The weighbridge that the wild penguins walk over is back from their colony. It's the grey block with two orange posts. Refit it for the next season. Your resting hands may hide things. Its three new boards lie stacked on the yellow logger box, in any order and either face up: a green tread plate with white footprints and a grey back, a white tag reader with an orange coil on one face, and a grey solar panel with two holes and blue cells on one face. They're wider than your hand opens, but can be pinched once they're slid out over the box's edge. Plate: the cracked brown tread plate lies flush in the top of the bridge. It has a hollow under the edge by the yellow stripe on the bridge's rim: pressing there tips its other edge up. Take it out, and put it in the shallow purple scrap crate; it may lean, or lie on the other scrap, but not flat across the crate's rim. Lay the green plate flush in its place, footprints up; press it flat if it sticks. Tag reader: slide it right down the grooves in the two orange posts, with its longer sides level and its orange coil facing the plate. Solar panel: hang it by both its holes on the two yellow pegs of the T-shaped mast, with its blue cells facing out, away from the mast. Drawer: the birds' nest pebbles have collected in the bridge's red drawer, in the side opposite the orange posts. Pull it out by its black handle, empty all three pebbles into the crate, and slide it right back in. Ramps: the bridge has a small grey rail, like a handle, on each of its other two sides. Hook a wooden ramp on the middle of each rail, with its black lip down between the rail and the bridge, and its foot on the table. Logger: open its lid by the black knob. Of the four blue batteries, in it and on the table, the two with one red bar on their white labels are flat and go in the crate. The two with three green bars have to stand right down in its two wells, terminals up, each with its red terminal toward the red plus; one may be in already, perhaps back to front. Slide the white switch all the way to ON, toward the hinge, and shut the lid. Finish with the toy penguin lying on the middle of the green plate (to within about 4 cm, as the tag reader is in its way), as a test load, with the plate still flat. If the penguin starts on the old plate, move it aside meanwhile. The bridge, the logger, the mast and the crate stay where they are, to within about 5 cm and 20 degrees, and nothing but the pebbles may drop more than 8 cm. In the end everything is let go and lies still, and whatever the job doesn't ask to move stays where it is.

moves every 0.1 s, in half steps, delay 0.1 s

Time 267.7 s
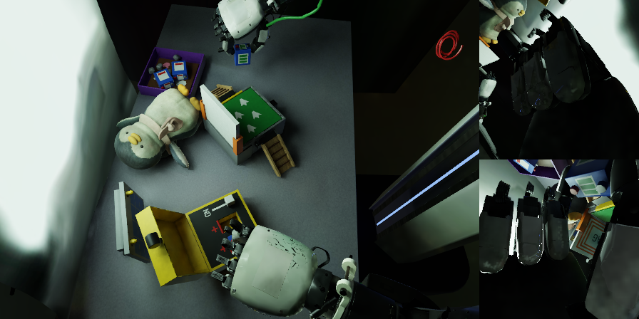C563 R503643400504593463597505523039 L506623272494567574407468521035

R514474429484490503490
R514474431486488503490
R516476427486488503490
R515476425488486501490
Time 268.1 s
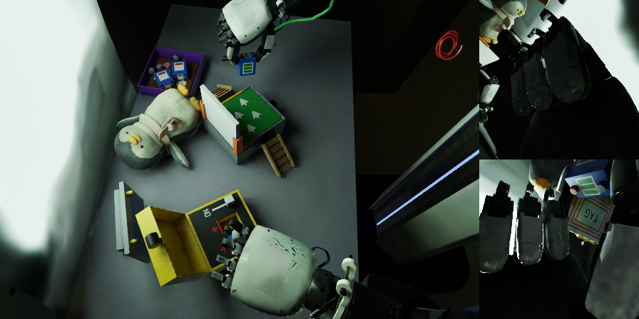C563 R506638387505589454595509528039 L506623272494567574407468521035

R515478425488486503490
R517480419486488501490
R517482421492486502490
R515480419490488503490
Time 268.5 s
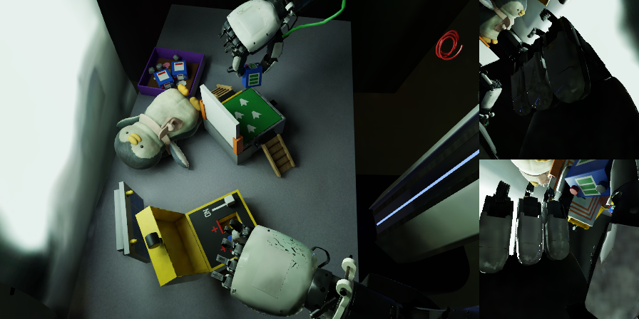C563 R508634374508585448593513536039 L506623272494567574407468521035

R515482417490488503490
R515484419490486505490
R515484417492486504490
R513484419494488504490
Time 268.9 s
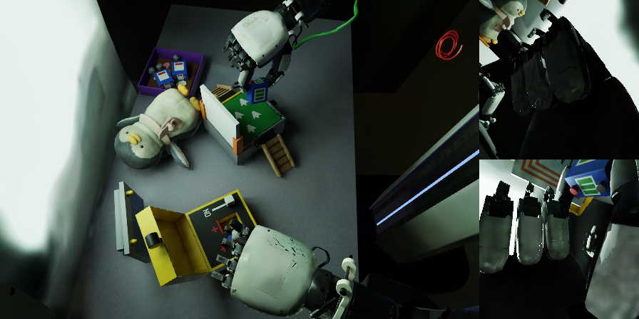C563 R511630360510582444589518542039 L506623272494567574407468521035

R515484415492488504490
R515486415492488504490
R513486415494490506490
R511486415494490506490
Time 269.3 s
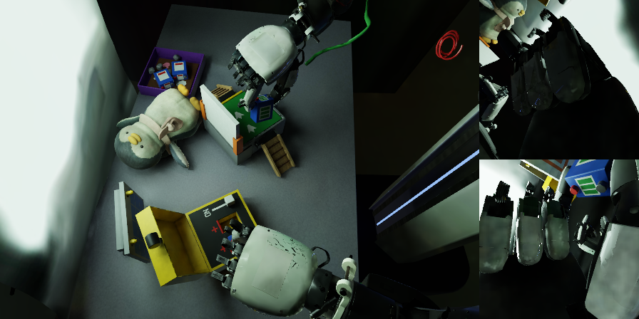C563 R512628346511580442586522547039 L506623272494567574407468521035

R505490414496492506490
R501494412497496508490
R497494414497498508490
R493504414498500504490
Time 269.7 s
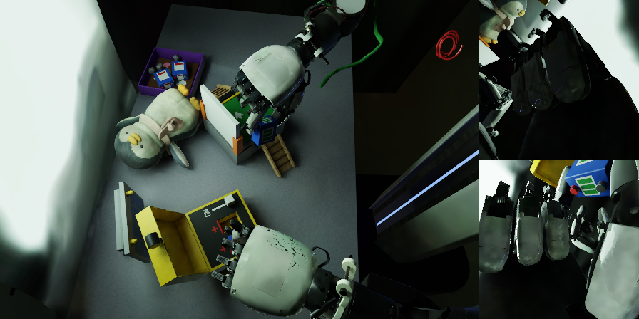C563 R513626331509580440583528549039 L506623272494567574407468521035

R487512415498504500490
R485518417498506498490
R481524419498506496490
R479532423498506494490
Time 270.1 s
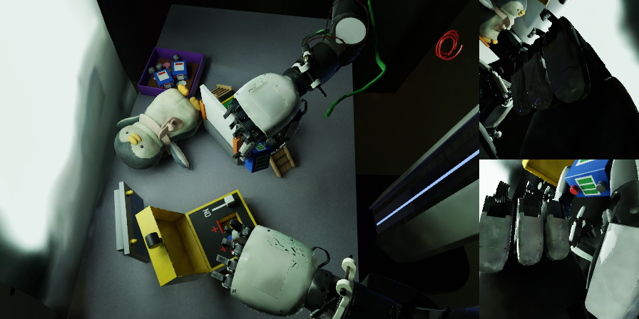C563 R509628317506579439584529545039 L506623272494567574407468521035

R477536427498508494490
R474540433502506496490
R476540441504500498490
R479534451504498498490
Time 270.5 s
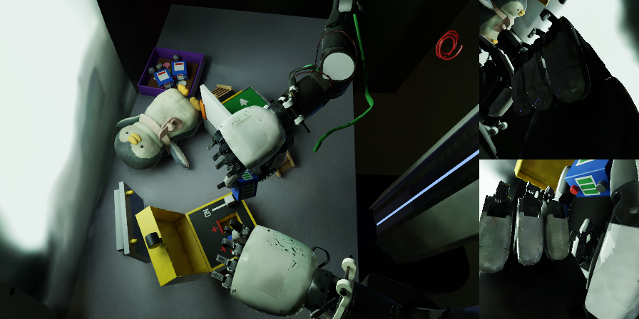C563 R503634305504579438587527541039 L506623272494567574407468521035

R484528461504498498490
R490518473
R491516479504496500490
R491516483506494502490
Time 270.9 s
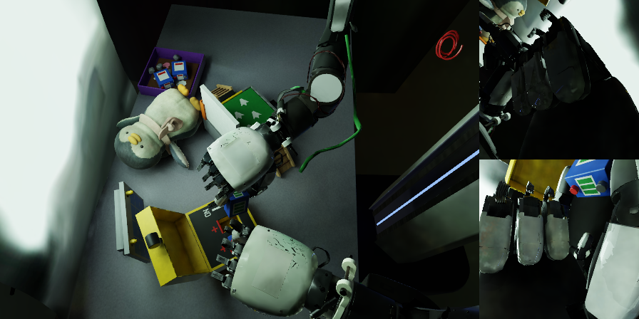C563 R499638299506580440587525542039 L506623272494567574407468521035

R489516485506496502490
R491514487504496502490
R493514486
R493512488504496502490
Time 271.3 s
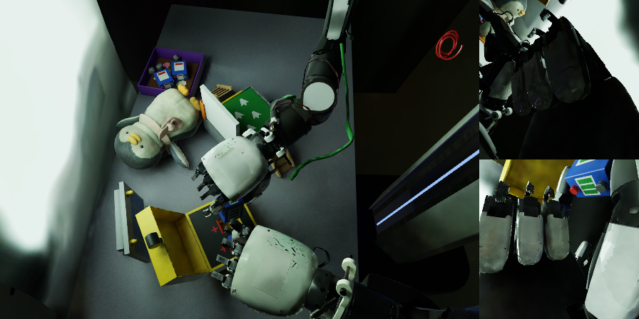C563 R497640297506582443586525545039 L506623272494567574407468521035

R493512490504496502490
R495510490504496502490
R498508492
R502504496
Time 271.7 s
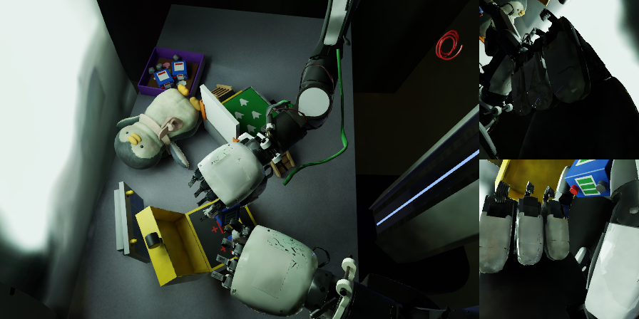C563 R495642296506583445584525548039 L506623272494567574407468521035

R502502496
R502502498
R502504498
hold
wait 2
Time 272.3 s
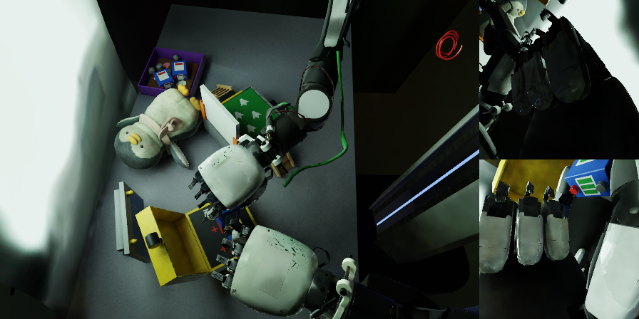C563 R495642295506584446584525548039 L506623272494567574407468521035

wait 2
R504506500498502496490
R508512500496504492490
R506518502496502494490
R502522502
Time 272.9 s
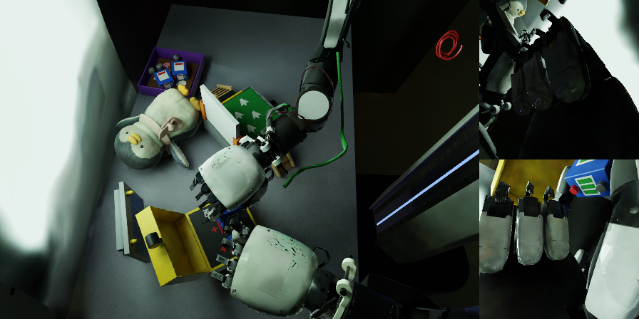C563 R496644295508582444585524547039 L506623272494567574407468521035

R500520506
R500516504
R502508504504502500490
R502504504510502499490
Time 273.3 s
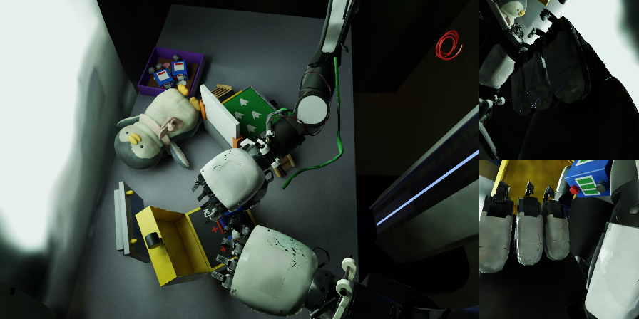C563 R496647296508583444585523547039 L506623272494567574407468521035

R504502498518504497490
R503502492526504492490
R505506488527506490490
R505508486525508490490
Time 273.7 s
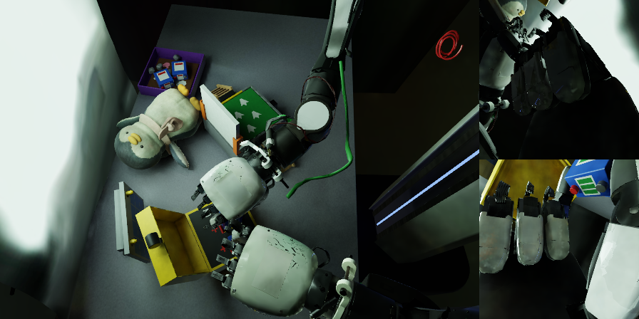C563 R496647295508591458585516550039 L506623272494567574407468521035

R505512486528506492490
R505514484530504492490
R505516488516504495490
R505516490504504496490
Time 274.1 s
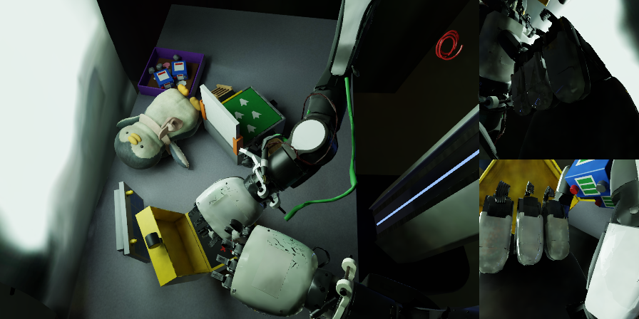C563 R496649293510597477587503550039 L506623272494567574407468521035

R502512496
R500506498
hold
hold
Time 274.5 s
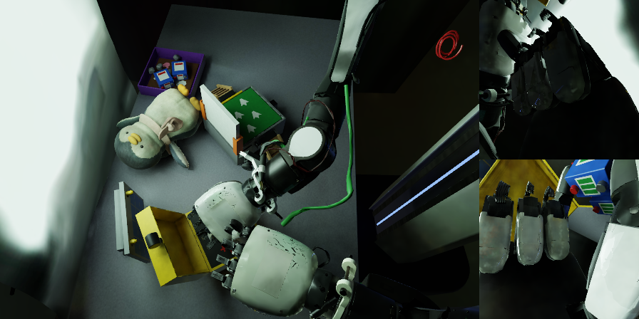C563 R496651293511597477588501548039 L506623272494567574407468521035

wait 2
R502506500
R500512500
R500512500
R500510500
R500506500
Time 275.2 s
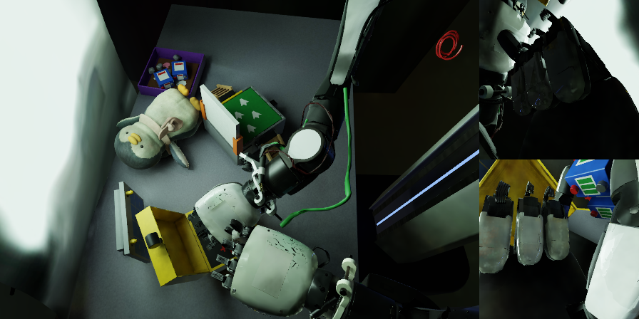C563 R496652293511597478588501548039 L506623272494567574407468521035

R502502500500500500524
R502502500500500500524
R500502502500500500520
R502504502500500500512
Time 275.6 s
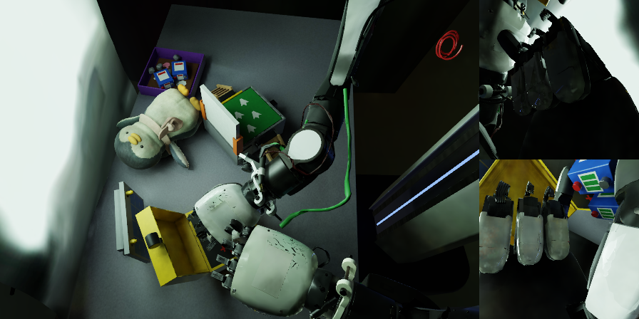C563 R495652293510597478587502549046 L506623272494567574407468521035

R502504502500502498508
R502504502500502498506
R504504502500500498505
R504504500500500498505
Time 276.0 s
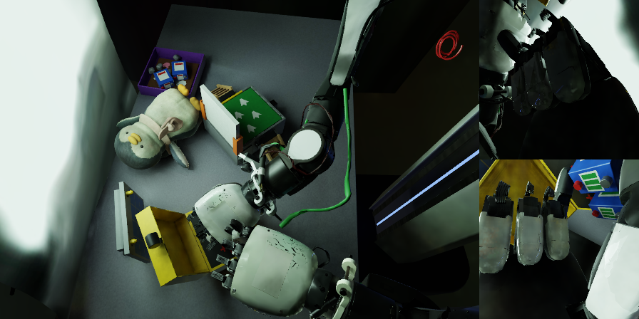C563 R495652293510597478587502549051 L506623272494567574407468521035

R502504502500500500505
R502504500500500500505
R502502500500500500505
R502502500500500500505
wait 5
R497496518500502498500
R490492539
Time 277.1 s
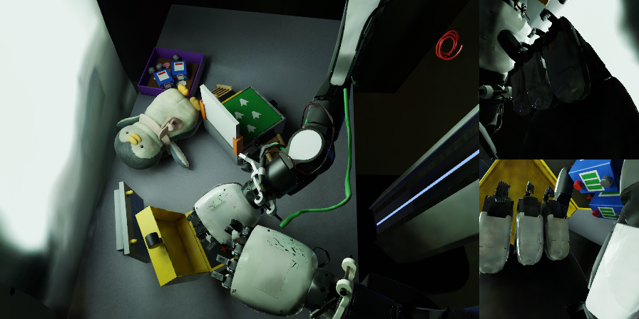C563 R496652293510597477587502549052 L506623272494567574407468521035

R483494549500506498500
R468494558502510500500
R479498551504508500479
R496498536504504502479
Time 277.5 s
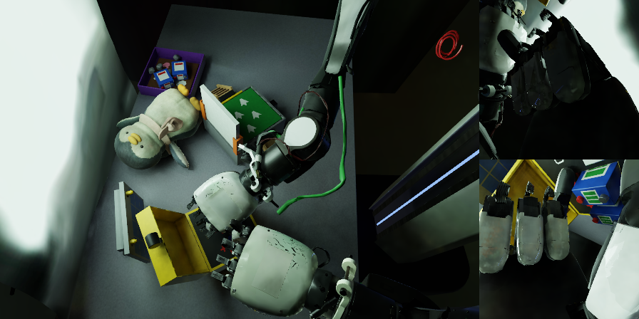C563 R495652299512596476588500547052 L506623272494567574407468521035

R489498517502504502481
R476498501502502502490
R463496492
R457496487
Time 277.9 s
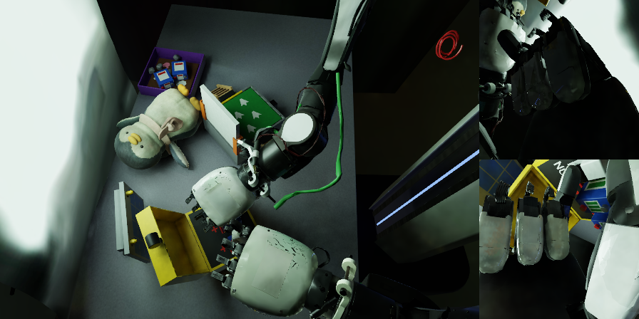C563 R494653300513597477588499547032 L506623272494567574407468521035

R455496489
R459496489
R470494494
R478494499
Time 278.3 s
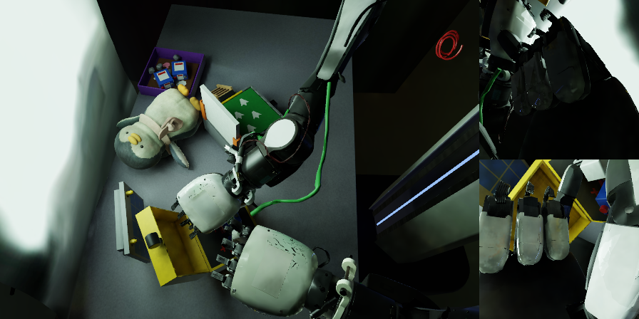C563 R488653298513597478589499546029 L506623272494567574407468521035

R484496501
R486496503
R495486508
R501478514
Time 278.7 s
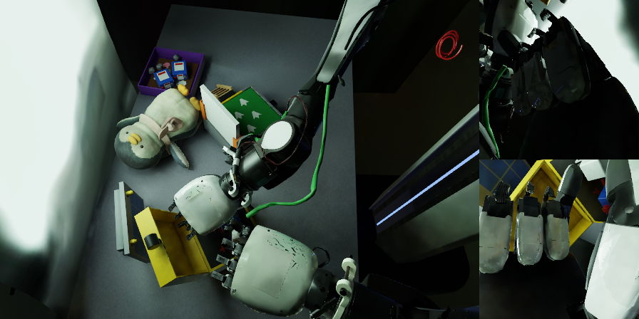C563 R488653297513597478589499545029 L506623272494567574407468521035

R497458516
R491442515
R485450509
R484464503498500506500
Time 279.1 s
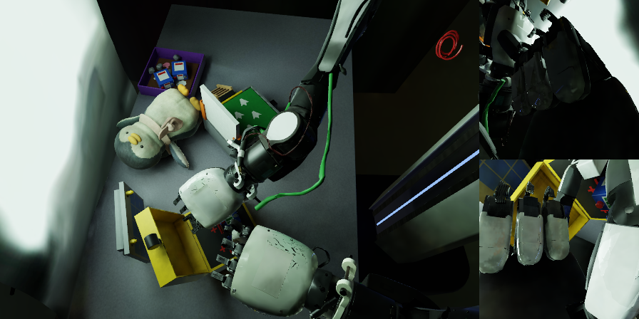C563 R490649300514597478589498546029 L506623272494567574407468521035

R488480503
R490486503
R488486501
R488486501
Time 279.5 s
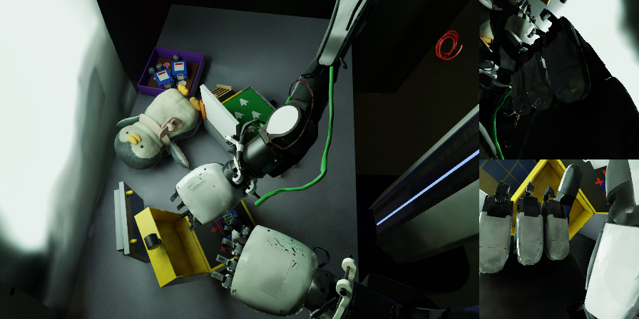C563 R489647300513597478589499546029 L506623272494567574407468521035

R492488498
R494492500
R494494500
R496494500
hold
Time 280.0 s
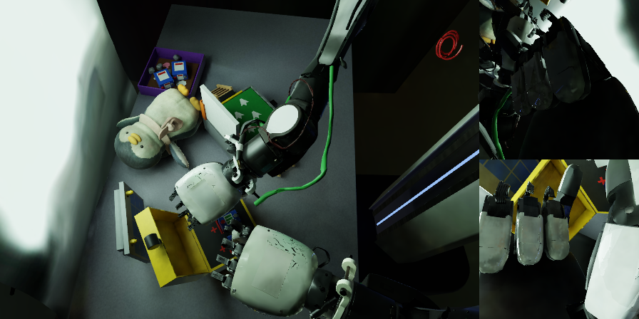C563 R489647300512597478589499546029 L506623272494567574407468521035

hold
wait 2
R503480512508508500500
R506460526516514499500
R512442533510518495500
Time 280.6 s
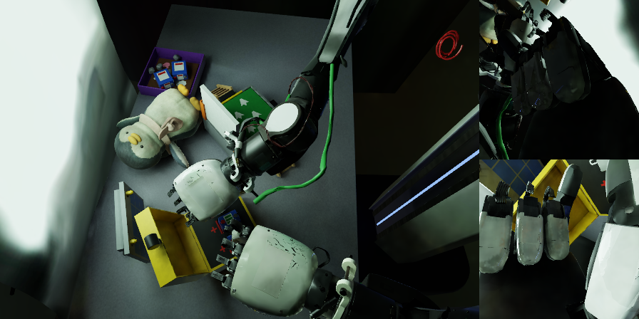C563 R488644303511598482590498543029 L506623272494567574407468521035

R520440535502520492500
R523444541499520490500
R517446553493522488500
R518448557485522487500
